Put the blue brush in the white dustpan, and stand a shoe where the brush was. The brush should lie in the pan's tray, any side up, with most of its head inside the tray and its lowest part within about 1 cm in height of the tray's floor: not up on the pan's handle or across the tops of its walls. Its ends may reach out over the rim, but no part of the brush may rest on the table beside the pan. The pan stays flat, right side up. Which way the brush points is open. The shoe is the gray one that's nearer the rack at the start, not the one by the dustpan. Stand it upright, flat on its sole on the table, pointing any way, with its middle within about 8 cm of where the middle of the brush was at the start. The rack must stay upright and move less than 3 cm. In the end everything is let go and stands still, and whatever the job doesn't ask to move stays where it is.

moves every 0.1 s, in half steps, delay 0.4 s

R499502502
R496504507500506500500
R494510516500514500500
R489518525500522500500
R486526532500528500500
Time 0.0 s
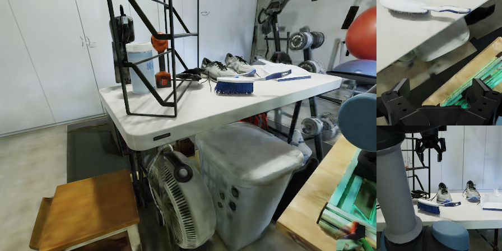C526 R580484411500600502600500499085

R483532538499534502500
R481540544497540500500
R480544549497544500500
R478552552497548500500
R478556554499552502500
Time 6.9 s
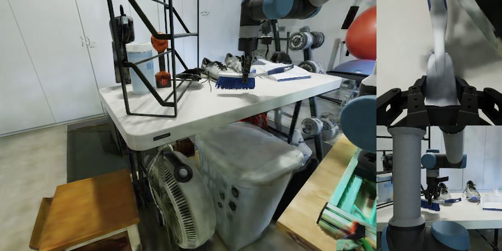C526 R560547452500600499483499402037

R507490501
R503496503
R502496501
R502496501
R502496501
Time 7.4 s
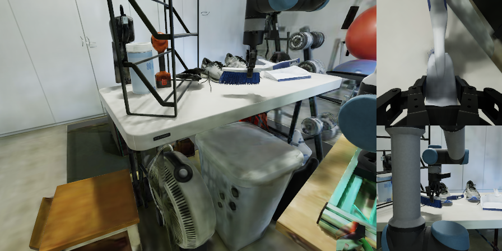C526 R563542451500600499483499402037

R502496501
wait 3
R506496515501498498490
R521488556500494500490
R549478616500490500490
R582472673500488500490
R619470712500484500490
R658472732500482500490
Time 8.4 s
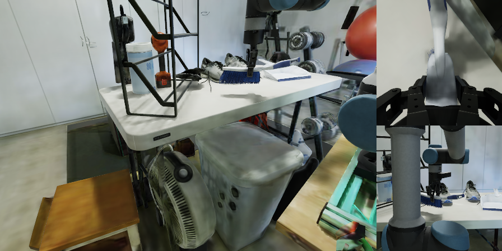C526 R564541452500600500483500401037

R697478736500478500490
R636490648498486499490
R652498636498486499490
R678502631498486499490
R742504659500482500490
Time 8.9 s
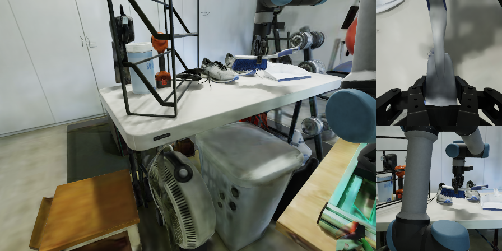C526 R589534494500600500495500400037

R722510618499484502490
R680514581499488502490
R618512547500492500490
R551510520
R512506505
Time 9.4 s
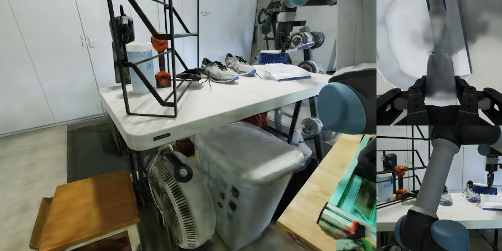C526 R631533528500600500507500400037

R500506503
R500506503
R500504500
hold
hold
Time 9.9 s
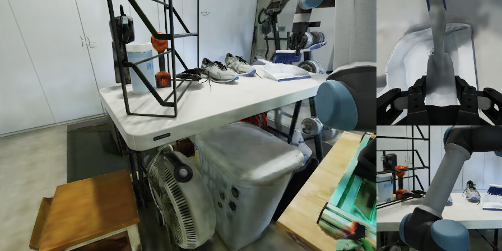C526 R650534536500600501512501401037

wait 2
R500512503
R500524506
R500528506
R499530502
R498532499
R498538499
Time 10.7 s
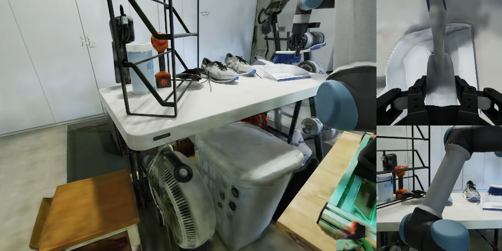C526 R651536536500600501512501401037

R500534500
R500534500
R498534499
R498532499
R498530499
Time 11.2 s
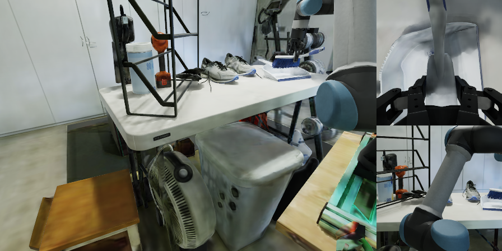C526 R651542537500600501512501401037

R500530500
R498528499
R498524499
R498518499
R500516500
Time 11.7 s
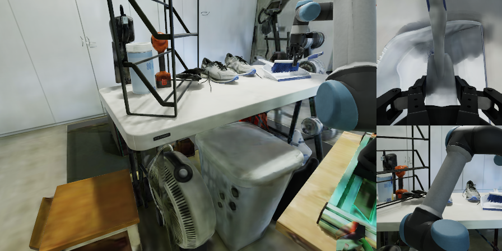C526 R651548537500600501512501401037

R500512500
R498510499
R498508499497500500525
R498506499497500500525
R500504500500500500525
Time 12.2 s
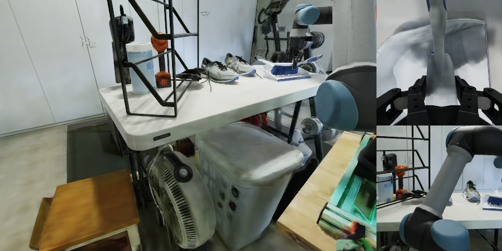C526 R651551537500600501512501401037

R498504499500500500517
R498490499500500500523
R500474500500500500518
R500474500500500500518
R500470503500514500514
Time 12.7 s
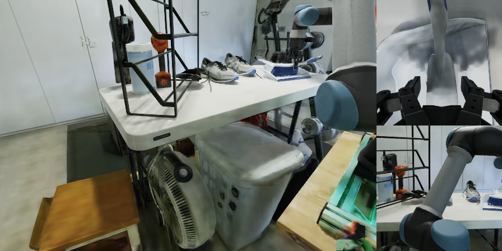C526 R651552537500600500512500401059

R500466500500530500506
R500464503501540498505
R500468500503542500500
R500466503503540500500
R500462500502542501500
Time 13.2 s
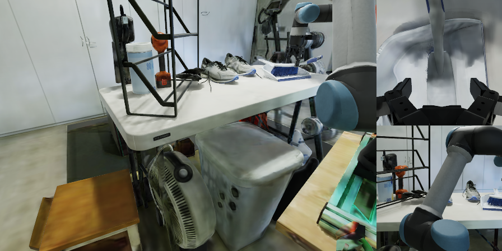C526 R651549536500600499508499400083

R502472501500526500500
R500482500500512500500
R502490501
R500492500
R500494500
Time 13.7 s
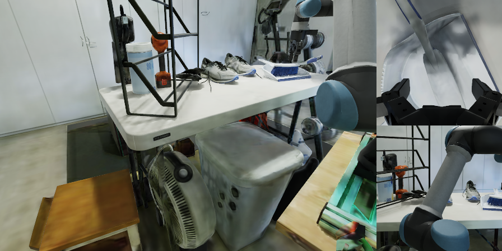C526 R650543537500600499476499403085

R500494500
R500496500
hold
hold
R493498502
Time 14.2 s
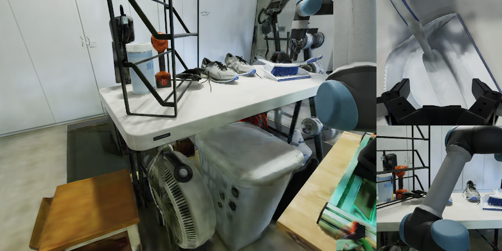C526 R651542537500600499474499404085

R472498508503506503500
R442496514503512505500
R406494518505520509500
R377492519505524512500
R351492522504528517500
R333488519503532518500
R317486513500534521500
R309488504498536522500
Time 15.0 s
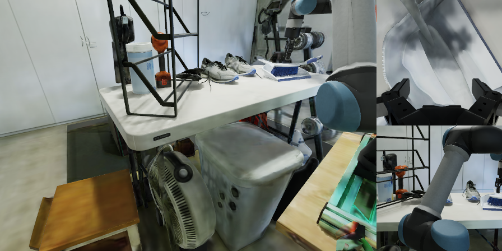C526 R639540539496600502466501406085

R302486496496536523500
R303486489494536523500
R308486480491534524500
R320484475488530521500
R335486469487528518500
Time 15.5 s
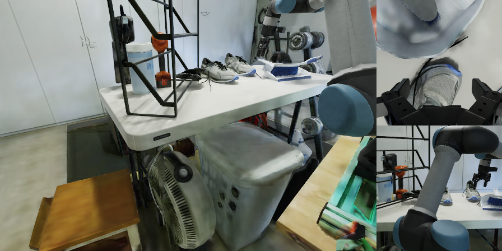C526 R600536542482598506443495418085

R355488470489524517500
R381492471488520514500
R410494477490514512500
R445500485492510506500
R475506492497504503500
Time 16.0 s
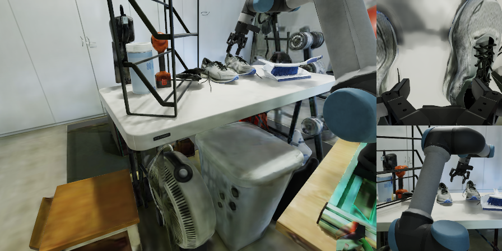C526 R559531536468594506427479435085

R493508499
R499508502
R499506502
R500508500
R500508500
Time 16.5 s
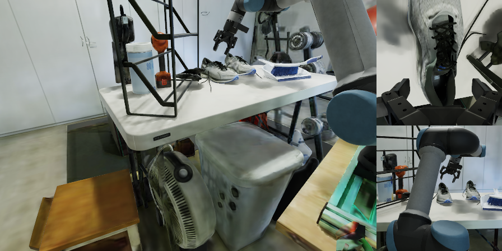C526 R544529532462592504423471443085

R500506500
R500506500
R500504500
hold
hold
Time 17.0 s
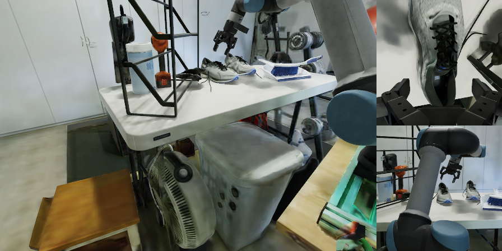C526 R544529532462592504423471443085

hold
R493512502
R486520504
R483526504
R486526504
R487526503
R486530501
R486530501
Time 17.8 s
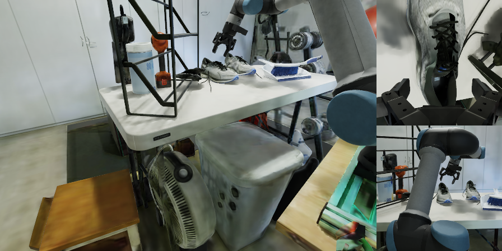C526 R543532533462592504423471443085

R487530503
R487530503
R489530501
R487530500
R490528499
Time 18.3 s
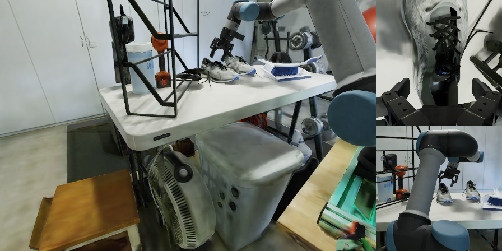C526 R540538533462592504423471443085

R490524499
R492520501
R494514500
R497510500
R498506499
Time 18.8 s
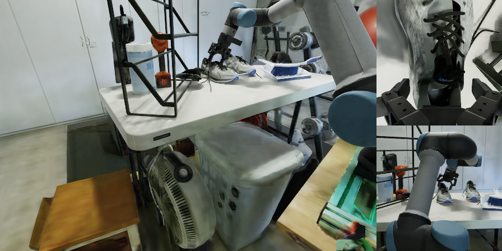C526 R537544534462592504423471443085

R497506500
R498504499
hold
R500500500500498500460
R500496500500498500460
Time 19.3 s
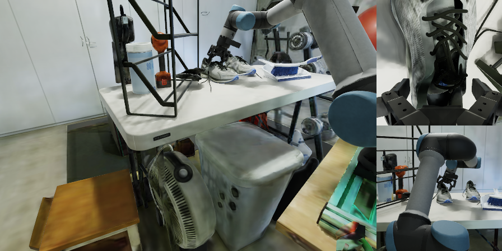C526 R536546534462592504423471443085

R500486500500500500460
R500476500500500500460
R502468501500500500460
R502460501500500500460
R502464501
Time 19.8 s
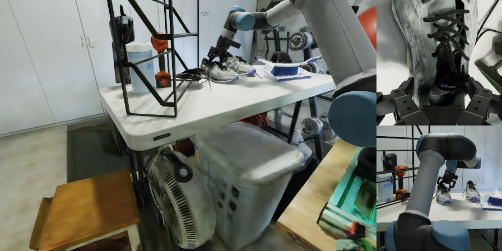C526 R536547534462592504424471442070

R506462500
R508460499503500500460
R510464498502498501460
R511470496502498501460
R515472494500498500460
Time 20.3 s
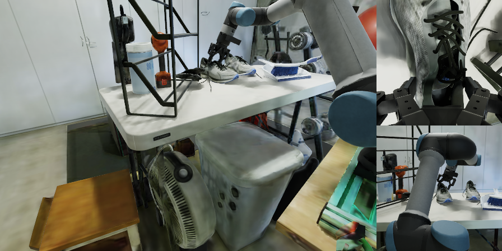C526 R536542534462593503423470443065

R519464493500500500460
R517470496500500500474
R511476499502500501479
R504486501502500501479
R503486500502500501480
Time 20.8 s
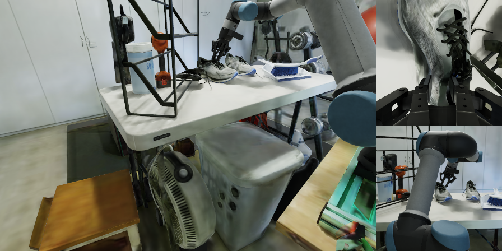C526 R539537533462593503424471443024

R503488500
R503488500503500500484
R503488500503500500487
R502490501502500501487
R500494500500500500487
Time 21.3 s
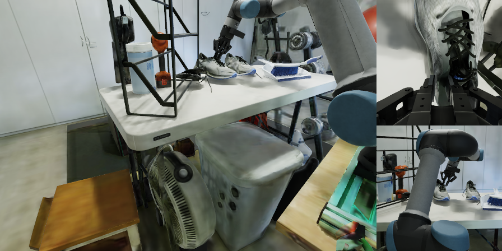C526 R540535532462592503424470443015

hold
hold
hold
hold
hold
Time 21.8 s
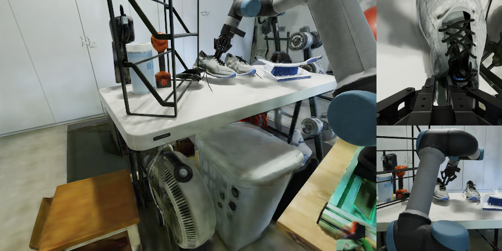C526 R541533532462592503424470443013

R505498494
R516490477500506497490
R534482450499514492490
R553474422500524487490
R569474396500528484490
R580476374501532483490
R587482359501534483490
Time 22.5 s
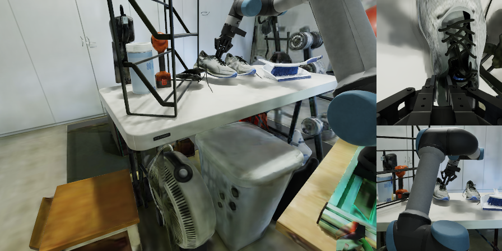C526 R542533530463593504422471444012

R589492350501536483490
R588504349503536484490
R581512357503534484490
R570516373505530488490
R554516402503524490490
